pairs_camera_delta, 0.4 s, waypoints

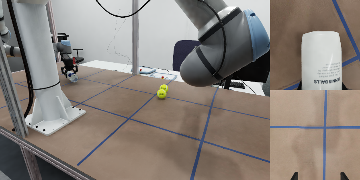R 443 -34 949, -8 93 36, 88 24 -41, 87. L -595 -122 1517, -1 92 38, 80 -22 55, 73. Camera 520, 1 -93 -38

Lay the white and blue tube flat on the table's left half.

L: position x=-12 y=-6 z=+9 rotation rx=+0.0 ry=+1.0 rz=+0.5 grip=-40
